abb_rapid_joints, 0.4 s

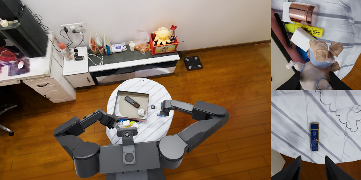R joints -67 62 102 -110 -57 20 62, 308 -276 101, 0 1 -100, 97 -23 0, 37. L joints 37 -40 -62 116 18 -71 -48, 254 99 99, 3 -36 -93, -65 70 -29, 38. Camera -14 -35 1238, 43 -3 -90, -8 -100 -1
T_ROB_R: MoveAbsJ [-67.4,61.5,102.1,-109.8,-57.5,19.8,62.3], vmax, fine, tool0;
T_ROB_R: g_MoveTo 36.9;
T_ROB_L: MoveAbsJ [36.8,-39.9,-61.8,116.4,18.3,-71.2,-47.6], vmax, fine, tool0;
T_ROB_L: g_MoveTo 37.8;

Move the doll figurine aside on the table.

T_ROB_R: g_MoveTo 36.8;
T_ROB_L: MoveAbsJ [38.3,-41.1,-62.5,117.8,19.8,-71.0,-48.4], vmax, fine, tool0;
T_ROB_L: g_MoveTo 0.0;
